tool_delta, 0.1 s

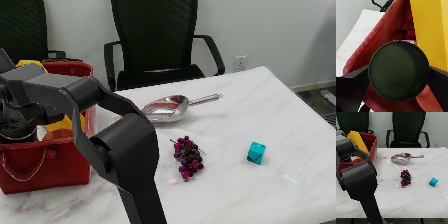R -349 477 560, -43 78 46, 81 10 58, 79. Camera 642, 0 61 79, 100 0 0

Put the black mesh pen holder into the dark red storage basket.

R496501505500500499460
